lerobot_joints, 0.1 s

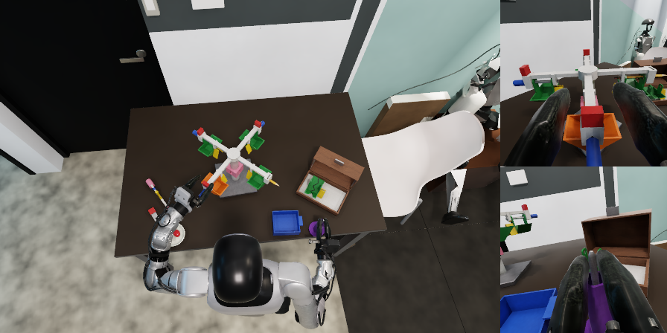R joints 27 -13 -12 12 34 -44 28, 211 -292 117, 98 -6 16, -6 -100 -1, 7. L joints -10 50 15 -33 -54 39 -18, 321 127 263, 79 -61 -2, -61 -79 0, 42. Camera -102 -7 1198, 45 -2 -89, -4 -100 1
{"right_j1.pos": 27.3, "right_j2.pos": -13.0, "right_j3.pos": -11.7, "right_j4.pos": 11.5, "right_j5.pos": 34.3, "right_j6.pos": -44.1, "right_j7.pos": 28.5, "right_grip.pos": 10, "left_j1.pos": -9.7, "left_j2.pos": 50.3, "left_j3.pos": 15.4, "left_j4.pos": -32.7, "left_j5.pos": -54.1, "left_j6.pos": 38.6, "left_j7.pos": -18.4, "left_grip.pos": 59}

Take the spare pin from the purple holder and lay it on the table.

{"right_j1.pos": 27.3, "right_j2.pos": -13.0, "right_j3.pos": -11.7, "right_j4.pos": 11.7, "right_j5.pos": 34.2, "right_j6.pos": -44.2, "right_j7.pos": 28.5, "right_grip.pos": 0, "left_j1.pos": -9.7, "left_j2.pos": 50.3, "left_j3.pos": 15.4, "left_j4.pos": -32.7, "left_j5.pos": -54.1, "left_j6.pos": 38.6, "left_j7.pos": -18.4, "left_grip.pos": 59}
